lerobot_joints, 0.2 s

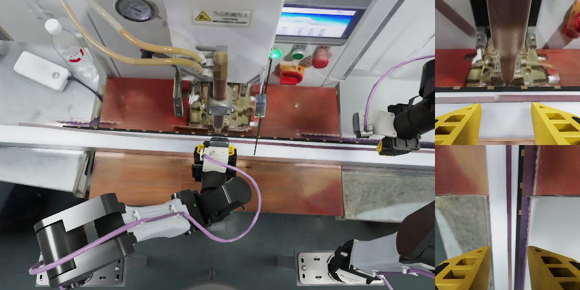R joints -19 96 82 -79 -7 -107, 281 -387 134, 1 13 -99, 100 -5 0, 31. L joints -67 111 49 20 -56 -37, 285 -13 61, 93 -7 -36, -6 -100 2, 46. Camera 37 -8 877, 30 -1 -95, 0 -100 1
{"right_j1.pos": -19.3, "right_j2.pos": 96.0, "right_j3.pos": 82.3, "right_j4.pos": -78.6, "right_j5.pos": -7.2, "right_j6.pos": -106.5, "right_grip.pos": 34, "left_j1.pos": -67.1, "left_j2.pos": 110.5, "left_j3.pos": 49.3, "left_j4.pos": 20.3, "left_j5.pos": -56.2, "left_j6.pos": -36.8, "left_grip.pos": 49}

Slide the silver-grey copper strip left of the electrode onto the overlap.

{"right_j1.pos": -19.3, "right_j2.pos": 96.0, "right_j3.pos": 82.3, "right_j4.pos": -78.6, "right_j5.pos": -7.2, "right_j6.pos": -106.5, "right_grip.pos": 35, "left_j1.pos": -66.2, "left_j2.pos": 110.8, "left_j3.pos": 49.8, "left_j4.pos": 20.0, "left_j5.pos": -54.9, "left_j6.pos": -36.0, "left_grip.pos": 49}
